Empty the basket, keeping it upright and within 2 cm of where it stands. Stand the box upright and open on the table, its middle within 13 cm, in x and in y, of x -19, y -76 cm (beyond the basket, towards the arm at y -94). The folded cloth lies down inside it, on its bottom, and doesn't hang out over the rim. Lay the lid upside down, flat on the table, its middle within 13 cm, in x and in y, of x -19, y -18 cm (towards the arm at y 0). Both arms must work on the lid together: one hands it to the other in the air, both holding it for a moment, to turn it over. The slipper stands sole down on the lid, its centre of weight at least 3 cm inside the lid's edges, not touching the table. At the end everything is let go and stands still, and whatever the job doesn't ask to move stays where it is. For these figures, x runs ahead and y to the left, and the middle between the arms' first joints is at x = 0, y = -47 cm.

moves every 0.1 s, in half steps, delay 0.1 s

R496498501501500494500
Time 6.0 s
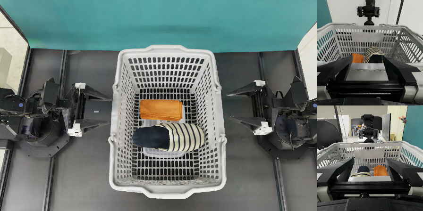C569 R551660311400491504504502600063 L464668310600508499499498400064

R494496499499500488500
R488486501499500478500
R484476500499500471500
R479476499500498465500
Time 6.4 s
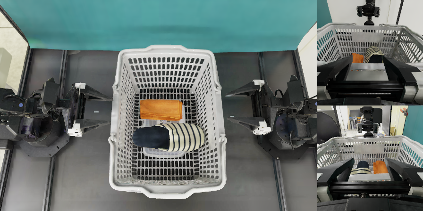C569 R549661311400505504504502600063 L464668310600508499499498400064

R477478499500498459500
R475478498498498457500
R477476499498500457500
R477478499498500457500
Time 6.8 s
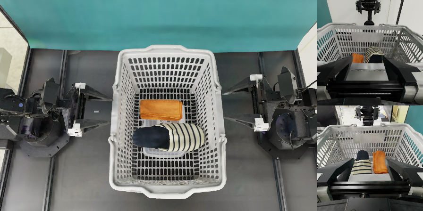C569 R547659311404528504504501600063 L464668310600508499499498400064

R477476499500500459500
R473480498498498459500
R469480501498498459500
R456490513498500457500
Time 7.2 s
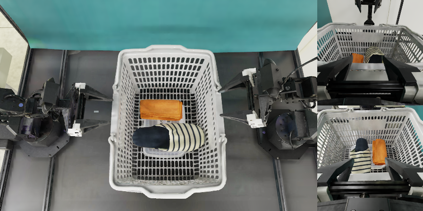C569 R543657312415552504504500600063 L464668310600508499499498400064

R443498526498500459500
R434508535499502461500
R431508538497502464500
R447502527498500476500
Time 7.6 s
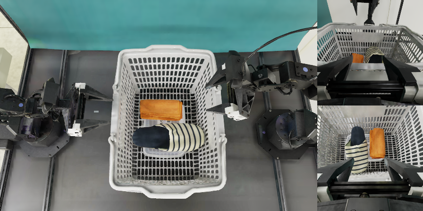C569 R533659317432573504505500600063 L464668310600508499499498400064

R447502525498500476500
R441500529500500473500
R450500525499500478500
R453506526500500475500
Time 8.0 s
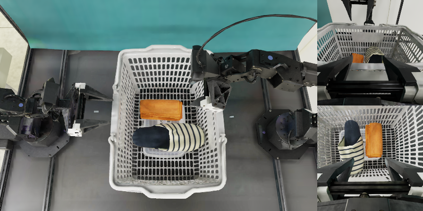C569 R522664323450586503505500600063 L464668310600508499499498400064

R449512527499498471500
R464506519499498480500
R469518516501500477500
R470524513501500477500
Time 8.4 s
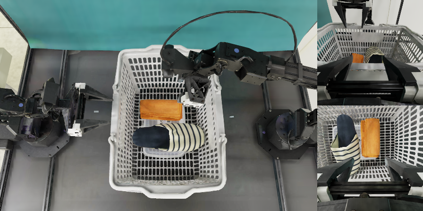C569 R515669326464593502505500600063 L464668310600508499499498400064

R477522508501498479500
R484518502500498484500
R487512499501498487500
R491510496500498490500
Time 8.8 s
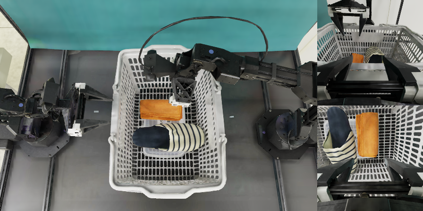C569 R511678329481598501505500600063 L464668310600508499499498400064

R491502496500498492500
R492496494501498496500
R494494493501498498500
R494490493500498500500
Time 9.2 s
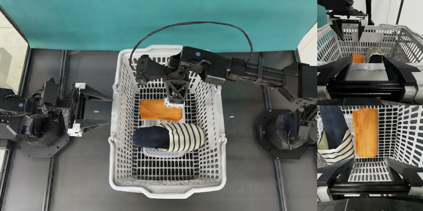C569 R510683330489599501505500600063 L464668310600508499499498400064

R494488491500498500500
R494488491500498498500
R494488491
R496482491
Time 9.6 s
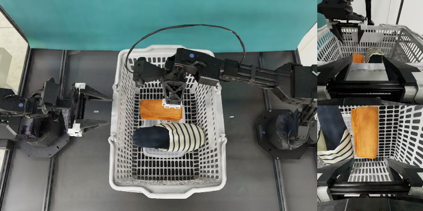C569 R509685330493600500505500600063 L464668310600508499499498400064

R497476488
R498472490501498506500
R498472490501498506500
R498478490
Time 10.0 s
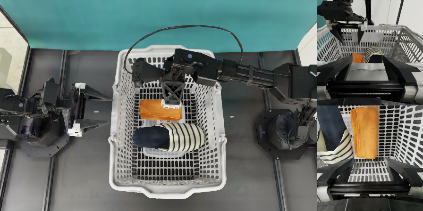C569 R509685330493600500505500600063 L464668310600508499499498400064

R498480492
R500480492
R500480492
R500480492
R500480492
R500480492
R500482492
R501484494
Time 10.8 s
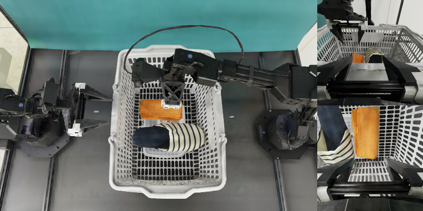C569 R509685329493600500504500600063 L464668310600508499499498400064

R501484496
R501484498
R500484498
R500484498
R501486498
R501486498
R501486498
R501486498
R501486498
R501486498
R501488498
R501492498
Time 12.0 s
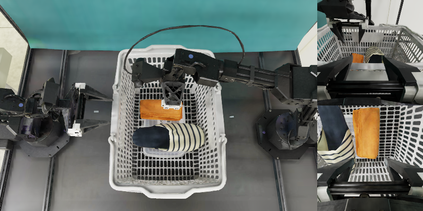C569 R509684329492600501504500600063 L464668310600508499499498400064

R500496500
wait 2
R494514501500500498500
R486530503501498494500
R477558508500498490500
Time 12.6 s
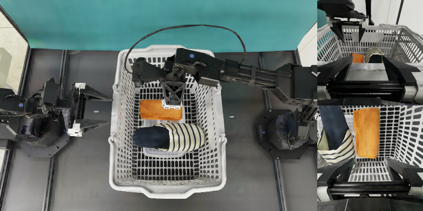C569 R508683329492600501504500600063 L464668310600508499499498400064

R471580509501498485500
R475570508499498488500
R480568509500498490500
R480572509500498492500
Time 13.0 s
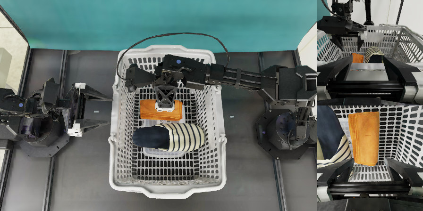C569 R505693330498600501504500600063 L464668310600508499499498400064

R485576506500496492500
R489572507501498494500
R497570505
R502574501
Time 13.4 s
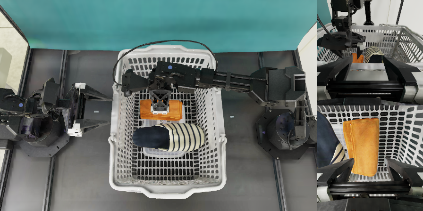C569 R501703331499600501503499600063 L464668310600508499499498400064

R506574501
R506570501
R508550500
R508534500
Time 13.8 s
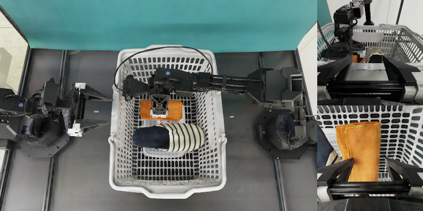C569 R501712331499600501503499600063 L464668310600508499499498400064

R508528500499498494460
R508526500499498494460
R509526504501500494460
R511528502498500492468
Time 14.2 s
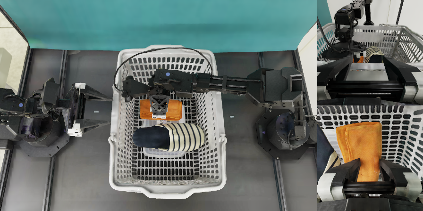C569 R501712331498600501502499600030 L464668310600508499499498400064

R511528502498500492471
R511524502499500494472
R511522502499500494473
R511522502499500494473
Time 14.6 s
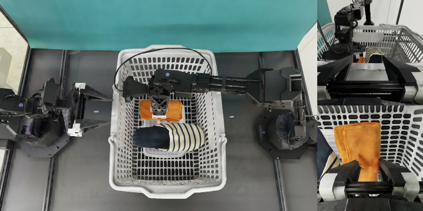C569 R501713331499600501502499600027 L464668310600508499499498400064

R509520502499500494490
R511520502499500494490
R511500502499500494490
R511482502499500494490
R509448502
R502416501
R503396503499500502490
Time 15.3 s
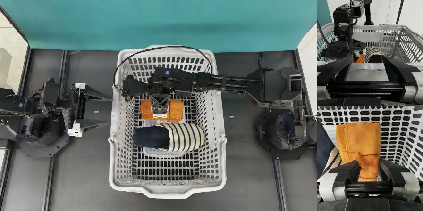C569 R502708331502600501502499600027 L464668310600508499499498400064

R505384503499500506490
R507374504501500512490
R507368504500500516490
R509370504499500521490
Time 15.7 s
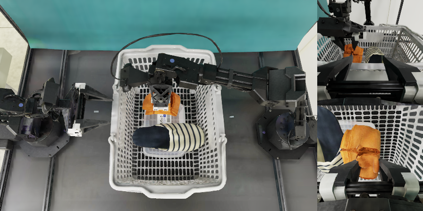C569 R502689330498600501502499600027 L464668310600508499499498400064

R512376505499500521490
R511400510500500518490
R511422512501502514490
R507456511500502508490
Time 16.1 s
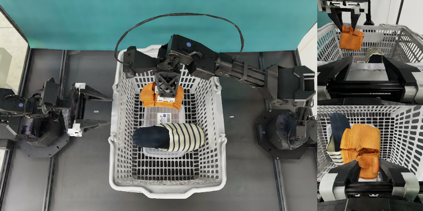C569 R503668330486599501501499600027 L464668310600508499499498400064

R505478511
R503492512
R503496512
R503498512
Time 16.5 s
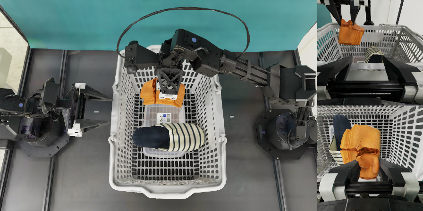C569 R503666329485599501501500600027 L464668310600508499499498400064

R503498512
R503498512
R502498510
R503498512
R503498512
R502498510
R503498512
R503498512
R503498512
R503498512
R503498512
R503498512
R503498512
R503498512
R503498512
R502498508
R501498506
R501498504
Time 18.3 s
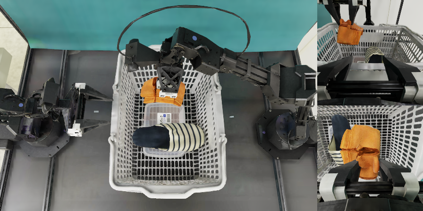C569 R504666331485599501502500600027 L464668310600508499499498400064

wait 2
R511482503500492502490
R520466505499486504490
R535446510500480508490
R542434512498476511490
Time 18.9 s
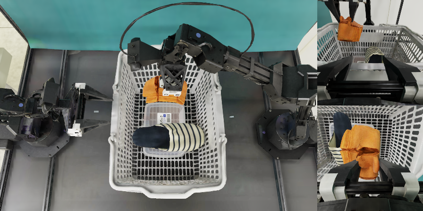C569 R506661331482598499494500600027 L464668310600508499499498400064

R538442511498480509490
R547454513499478504490
R556460517500472502490
R555466515500474500490
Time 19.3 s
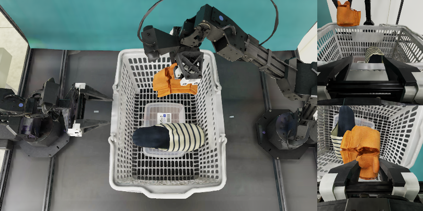C569 R513652333478597497481499598027 L464668310600508499499498400064

R561488522501476494490
R570504524502472491490
R563512524502476489490
R566516525503476489490
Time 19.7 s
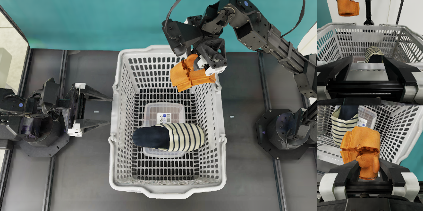C569 R526647337479598495462497593027 L464668310600508499499498400064

R570520526503472487490
R563520524503476487490
R566520527503476487490
R571522528503474487490
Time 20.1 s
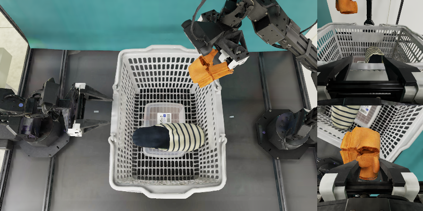C569 R537647341484599496449495586027 L464668310600508499499498400064

R564522527503476487490
R567522529502476485490 L504496499499500506500
R569524528502474485490 L506490501500500510500
R564524527501476485490 L508482500500500510500
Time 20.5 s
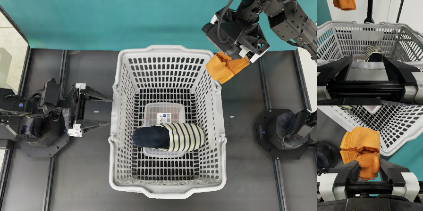C569 R551648345490599498433495574027 L464669310599512498499497400064

R565528529501476485490 L515472501502500516500
R569532530502472485490 L520464499502502524500
R558532525501476485490 L519466502501500522500
R554546526501476487490 L521460501502500526500
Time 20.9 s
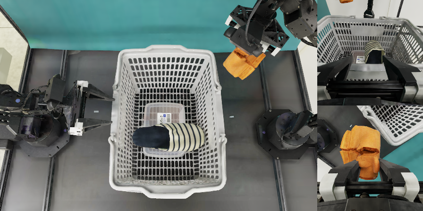C569 R563649350494600500421495561027 L466666310597525498498497400064

R552564526499470486490 L525456502503500530500
R538558522499476488490 L521460501502500524500
R525570517497480488490 L519462503502500524500
R518586514496476491490 L519460502502502524500
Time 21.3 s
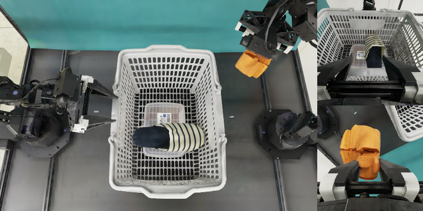C569 R571655352497600502413496549027 L469662310592540498498498400064

R515592513496474491490 L521460501502502524500
R509598512496476491490 L524466496502500524486
R504602509494478491490 L525472492502500526486
R502606508494478493490 L528474487502500526492
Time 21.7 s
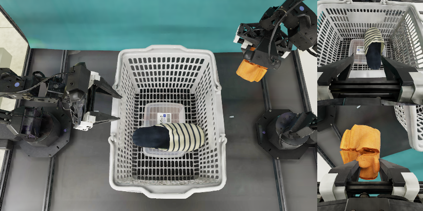C569 R573667354498600503406497534027 L472658309583556497498498400054

R501578504494486493490 L518478489502500516500
R503576503494486493490 L523484484501500514500
R503588503494482493490 L529492476502498518500
R503602503494478491490 L535494467502500524500
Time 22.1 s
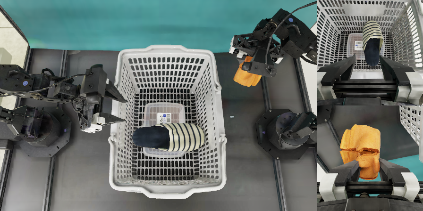C569 R573681355498600504402497521027 L477658305572569498499498400050

R504576501494486491490 L525490477504502516500
R504580501492488492490 L526490479501500514500
R504592501492484492490 L531492476500498518500
R504606501492482492490 L537496466501498522500
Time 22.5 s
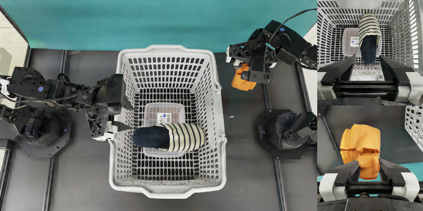C569 R573691356498600504401497511027 L482660300562579498499499400050

R506580499492488492490 L525492475501500514500
R507580496492492492490 L523496478502500516500
R507590496492492494490 L530502478501500520500
R507592496492494492490 L530502480499498523500
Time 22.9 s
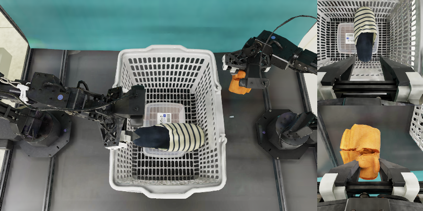C569 R573703356497600504400497503027 L487664296549587499499500400050

R509596494492496492490 L528510481499500523500
R511602493492498492490 L527516483498500527500
R511592493492500492490 L522514488499500523500
R510586491492500494490 L518512491498500519500
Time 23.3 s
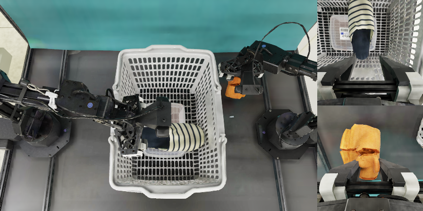C569 R573716357498600504400498501027 L492670292532595499500499400050

R512580489492500494490 L515508494499500515500
R512574489492500492490 L512504499499500513500
R514566488492500492490 L510498500500502510500
R514554488494500491490 L509492502499502506500
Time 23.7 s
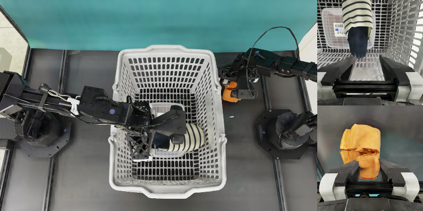C569 R572724357497600503400497501027 L494675290520598499499500400050

R514548488494500491490 L507490504499500502500
R515546486492500492490 L505486505500500500500
R515544486492500492490 L506484507500500500500
R515542484492500492490 L506482507500498500500
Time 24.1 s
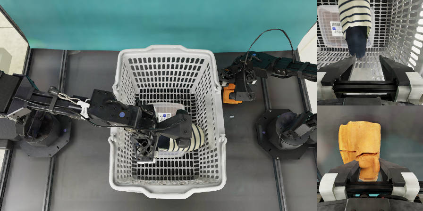C569 R572728358497600504400497501027 L495677289515599499499500400050

R515540486492500492490 L506482507500498500500
R515542484492500492490 L506484507498500500500
R515536484492500492490 L504480507
R515530484492500492490 L502476508
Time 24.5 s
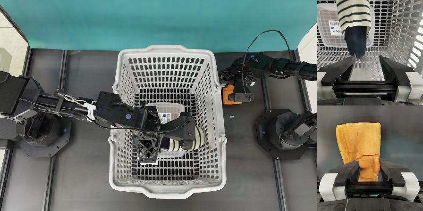C569 R572731358497600504400497501027 L496679289511599499498500400050

R515526484492500492490 L502474510499498494500
R517526484492500492490 L503474512501498494500
R517526484492500492490 L503474512500498492500
R515524484492500492490 L503474512500498492500
R515524484492500492490 L502474510498498492500
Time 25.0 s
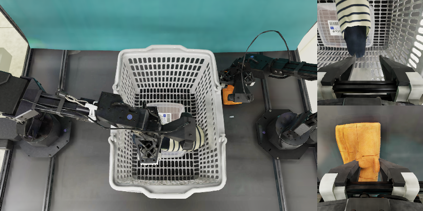C569 R572731358497600504400497501027 L496679289511599500498500400050

R515524484492500492490 L500474510499498494500
R515524484492500492490 L500474510499498494500
R515524484492500492490 L500474510499498494500
R515524484492500492490 L501474512501498494500
R515524484492500492490 L503474512500498492500
R515524484492500492490 L502474510498498492500
R515524484492500492490 L500474510499498494500
R515524484492500492490 L500474510499498494500
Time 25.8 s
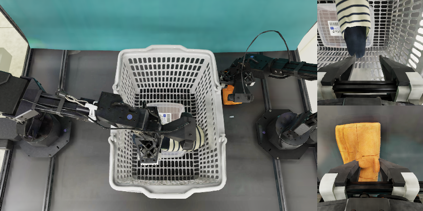C569 R573732357498600503400498501027 L496679289511599499498499400050

R511518487494500493490 L501474512501498494500
R508510492 L501474512501498494500
R505506495 L503474512500498492500
R503504497 L502474510498498492500
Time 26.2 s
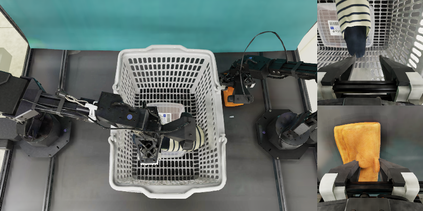C569 R574734356500600501400500501027 L496679289511599500498500400050

R503504497 L500474510499498494500
R503502497 L500474510499498494500
R503502497 L500474510499498494500
R503502497 L503474512500498492500
R503504497 L503474512500498492500
R501502498 L500474510499498494500
R502502500 L500474510499498494500
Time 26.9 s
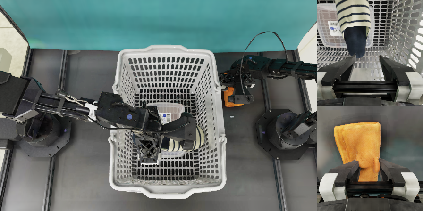C569 R574734356500600501400500501027 L496679289511599499498500400050

L500474510499498494500
L503474512500498492500
L503474512500498492500
R501502498500500500515 L509490512499500496495
R501502498500500500515 L517506512500502500495
R500502500500500500513 L528530512499502504500
L536540512499504506500
L530528513
